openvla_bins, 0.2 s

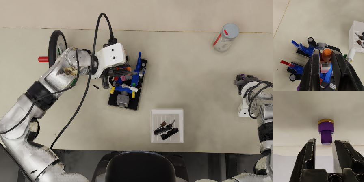R 333 -45 940, 3 -46 89, -100 -4 2, 27. L -24 -57 812, 74 5 67, 17 95 -25, 12. Camera 938, 0 -25 -97

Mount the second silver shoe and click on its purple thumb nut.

128 129 129 127 128 128 85 128 129 132 128 128 128 0
